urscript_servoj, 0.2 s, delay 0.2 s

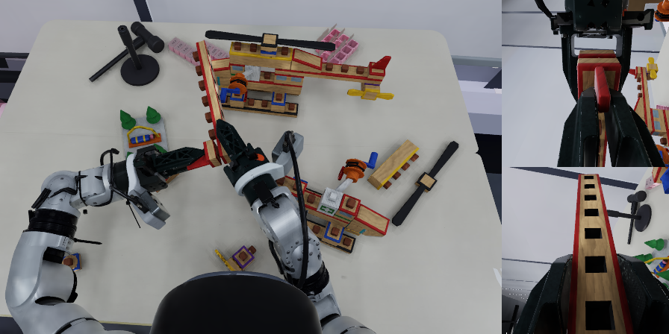R joints -33 9 17 -29 87 9 -57, 335 39 238, 87 49 -5, 4 -17 -98, 31. L joints -45 58 -28 26 37 -72 24, 297 76 230, 22 -96 20, 6 -19 -98, 6. Camera 63 -5 700, 42 1 -91, 1 -100 0
servoj([-0.5723, 0.1503, 0.3042, -0.5046, 1.5239, 0.1524, -0.9891]) # right
rq_move(157) # right
servoj([-0.7914, 1.0078, -0.4894, 0.4561, 0.6522, -1.2638, 0.4200]) # left
rq_move(237) # left

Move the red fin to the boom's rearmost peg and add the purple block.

servoj([-0.5805, 0.1563, 0.3473, -0.4901, 1.5323, 0.1705, -0.9839]) # right
rq_move(255) # right
servoj([-0.8033, 0.9931, -0.4876, 0.4592, 0.6656, -1.2666, 0.4238]) # left
rq_move(255) # left
